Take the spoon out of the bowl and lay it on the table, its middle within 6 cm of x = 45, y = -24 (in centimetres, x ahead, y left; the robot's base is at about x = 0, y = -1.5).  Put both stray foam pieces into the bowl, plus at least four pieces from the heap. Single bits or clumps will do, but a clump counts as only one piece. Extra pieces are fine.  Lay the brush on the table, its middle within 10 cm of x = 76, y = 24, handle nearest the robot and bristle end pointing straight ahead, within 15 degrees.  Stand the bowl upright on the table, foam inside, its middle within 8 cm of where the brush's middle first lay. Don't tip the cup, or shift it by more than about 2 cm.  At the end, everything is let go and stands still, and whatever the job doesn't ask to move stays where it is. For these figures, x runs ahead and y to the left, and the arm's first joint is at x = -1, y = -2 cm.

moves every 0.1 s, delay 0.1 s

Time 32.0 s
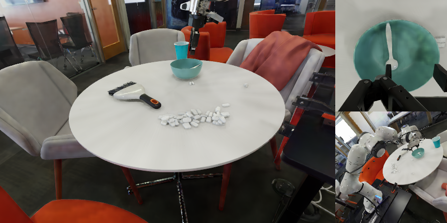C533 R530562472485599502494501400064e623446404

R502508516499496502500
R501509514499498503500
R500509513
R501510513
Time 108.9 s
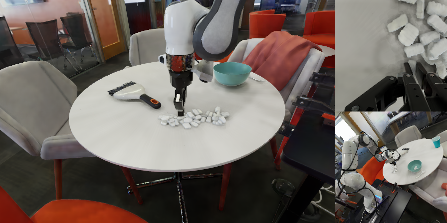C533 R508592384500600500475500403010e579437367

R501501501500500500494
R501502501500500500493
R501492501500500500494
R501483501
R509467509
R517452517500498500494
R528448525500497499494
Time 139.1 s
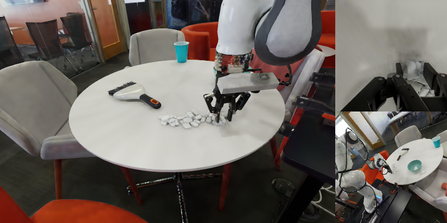C533 R541588365501600500400501494037e581422348

hold
hold
hold
hold
hold
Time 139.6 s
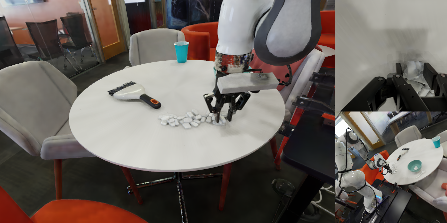C533 R541588365501600500400501495037e581422348

hold
R500500500500499500464
R500501501500499500464
R500501501500499500467
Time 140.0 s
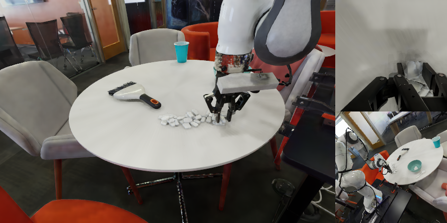C533 R541588365501600500400501495029e581422348

R500501501500499500477
R500501501500499500487
R501501501500499500488
R501491501500499500488
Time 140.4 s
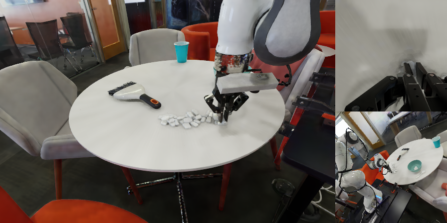C533 R541588365500600500400500495013e582422349

R501481502
R506469515
R512457529
R520455539
R527457543
R530461541
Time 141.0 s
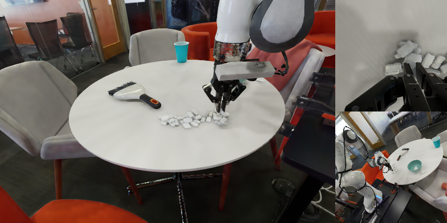C533 R541581374498600501400498495013e586418351

R527469529
R526473527
R525475528
R526475532
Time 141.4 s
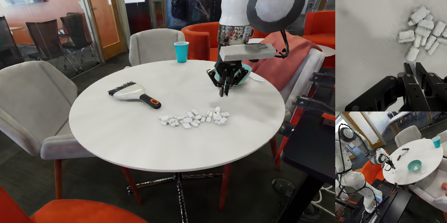C533 R546575386498600501400498495013e594413356

R523478527
R523478529
R522479531
R522479535
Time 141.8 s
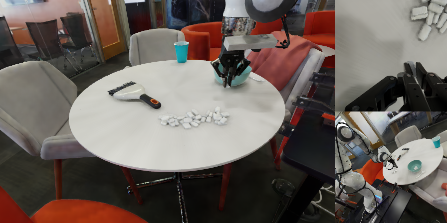C533 R552571397498600502400499495013e599411359

R519481530
R518482532
R518483533
R520483537
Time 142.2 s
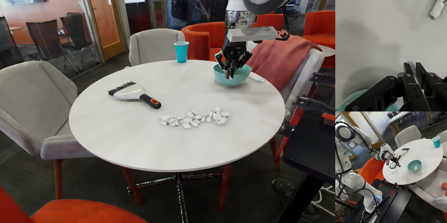C533 R557569408499600502400499495013e604410363

R517485530
R518487532
R518490533
R518492537
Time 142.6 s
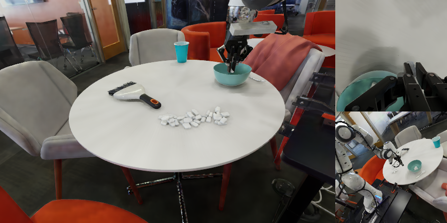C533 R562566419499600502400499495013e607410366

R515494531498500498490
R515502531497500498490
R514510532497499498490
R515516535497499499490
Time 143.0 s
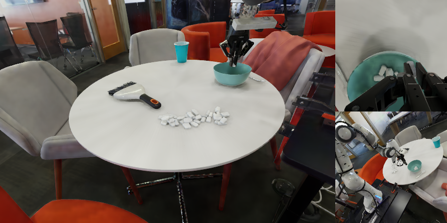C533 R568565430499600502400499495013e610411370

R511515528497500499490
R507523521497500499490
R502527514497500499490
R499530511
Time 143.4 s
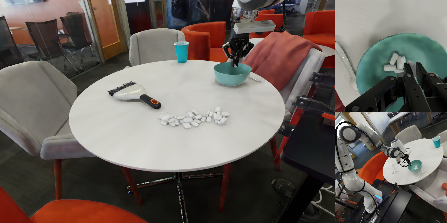C533 R573570439500600502400500494013e609416377

R497524508
R496522507
R495518505
R494516504
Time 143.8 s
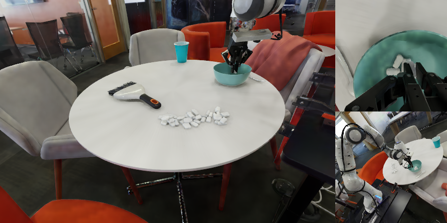C533 R574578441501600500400501494013e607421382

R495513503
R495511502
R495509502
R495508502
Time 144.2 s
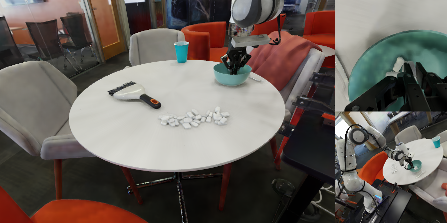C533 R574583441501600500400501494013e606425384

R495506502
R496505501
R496505501
R496503501
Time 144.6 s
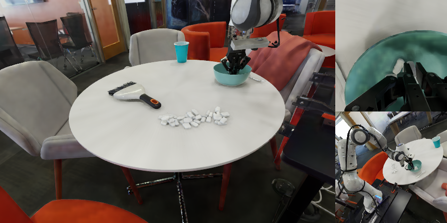C533 R574585442501600500400501494013e605426385

R496502501
R496500501
R496499501
R496498501
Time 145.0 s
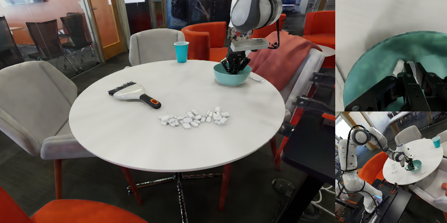C533 R574586442501600500400501494013e605427386

R496498501
R496498501
R497499500
hold
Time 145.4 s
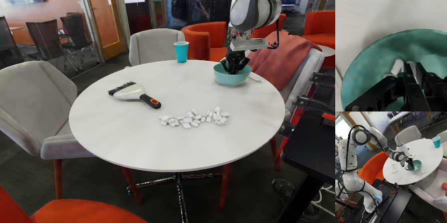C533 R573586442500600500400500494013e605427386

hold
hold
hold
R500499499500500500540
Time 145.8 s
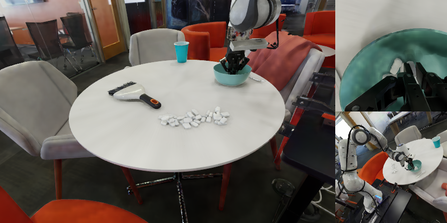C533 R573586442500600500400500494013e605427386

R500498499500500500540
R500498499500500500540
R500497499500500500540
R500490499500500500540
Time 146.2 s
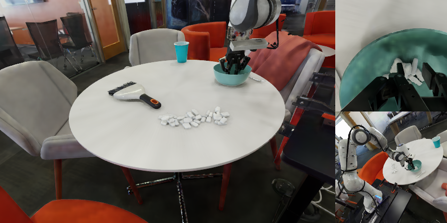C533 R573586442500600500400500494038e605427386

R500482499500500500540
R500464500500500500537
R501448499500500500528
R503432498499500499519
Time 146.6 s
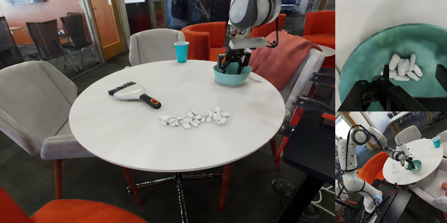C533 R572583444499600501400499494074e606425384

R507422496498500498510
R509424495
R511430494
R512447493
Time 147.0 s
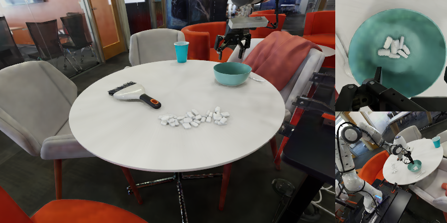C533 R570564447498600501400498495089e610416377

R513461493498499498500
R513477491498499497500
R513488491498499497500
R513493490499500497500
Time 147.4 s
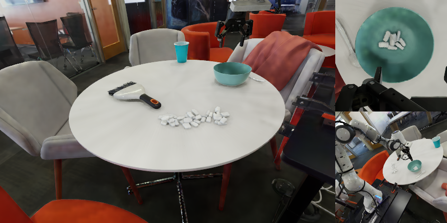C533 R569553448497600501400497495089e614410372

R513495491499500497500
R512494491499500497500
R511494492499499497500
R509493493
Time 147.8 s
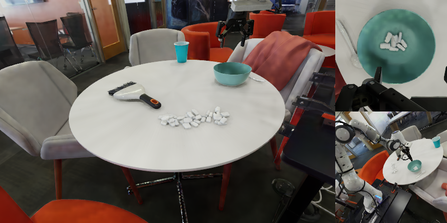C533 R571554447498600500400498495089e614410371

R506494495
R504496496
R501498498
hold
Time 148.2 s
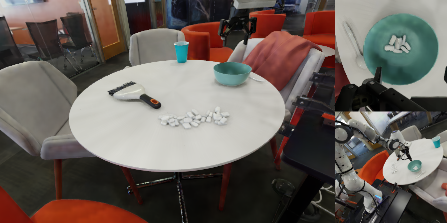C533 R573552446500600500400500493089e615408370

R499502501
R499502501
R499502502
R499502502
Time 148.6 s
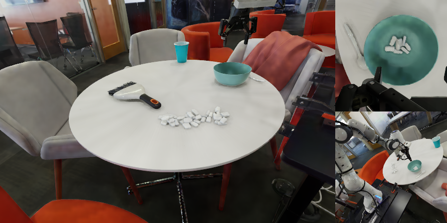C533 R573551445500600500400500494089e616408369

R499502502
R499502502
R499502502
R499502502
R499502502
R499502502
R499502502
R499502502
R499501502
R499501502
R499500502
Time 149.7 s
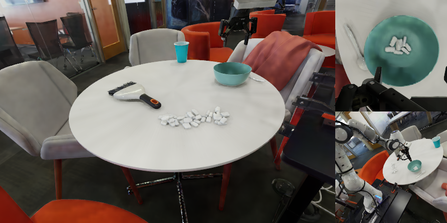C533 R573552445500600499400500494089e615408370

R499500502
hold
hold
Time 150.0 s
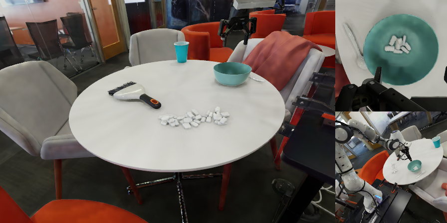C533 R573552446500600500400500494089e615408370

done
